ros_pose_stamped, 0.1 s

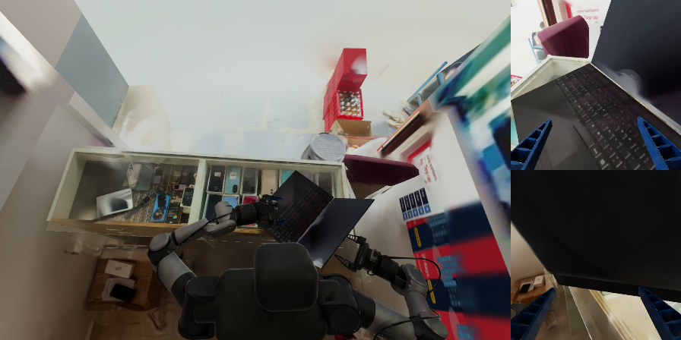R 182 -342 107, 50 86 -7, 87 -50 0, 93. L 346 -101 130, 21 -93 -31, -98 -21 -4, 91. Camera 67 53 1156, 42 -3 -91, -3 -100 2
right_pose: {position: {x: 0.1820, y: -0.3425, z: 0.1066}, orientation: {x: -0.632, y: -0.366, z: -0.592, w: 0.342}}
right_gripper: {position: 0.0926}
left_pose: {position: {x: 0.3464, y: -0.1007, z: 0.1298}, orientation: {x: 0.620, y: -0.519, z: 0.468, w: 0.357}}
left_gripper: {position: 0.0913}

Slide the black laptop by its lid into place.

right_pose: {position: {x: 0.1821, y: -0.3426, z: 0.1064}, orientation: {x: -0.632, y: -0.366, z: -0.592, w: 0.342}}
right_gripper: {position: 0.0917}
left_pose: {position: {x: 0.3100, y: -0.1018, z: 0.1033}, orientation: {x: 0.600, y: -0.537, z: 0.462, w: 0.372}}
left_gripper: {position: 0.0912}
